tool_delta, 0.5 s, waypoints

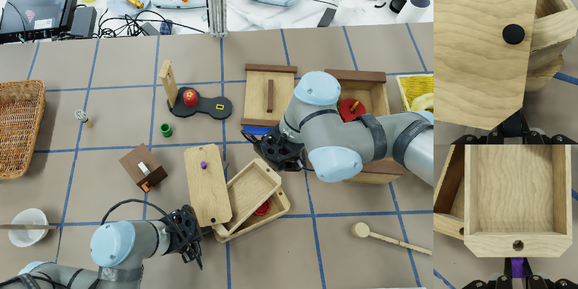R 129 732 266, -13 98 -12, -68 0 74, 13. L -85 796 95, 42 89 16, 35 0 -94, 18. Camera 817, -4 91 41, 100 4 0

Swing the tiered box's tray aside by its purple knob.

R504542500503500479487 L500500500500500500482
